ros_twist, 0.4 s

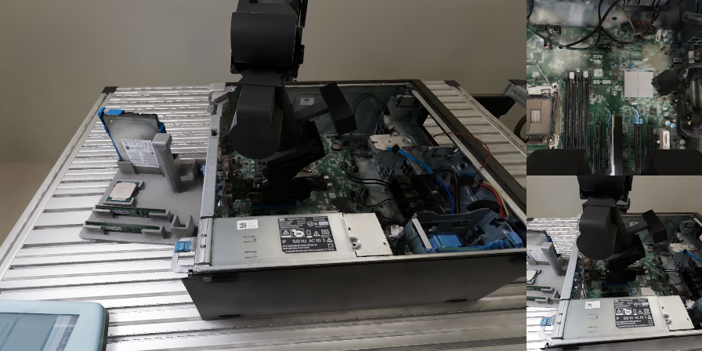R 439 149 93, -16 37 -92, 89 46 3, 12. Camera 747 245 451, -64 -26 -73, -39 92 2

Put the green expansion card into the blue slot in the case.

twist: {linear: {x: -0.001, y: -0.002, z: -0.009}, angular: {x: 0.05, y: 0.02, z: 0.02}}
gripper: {position: 0.000}
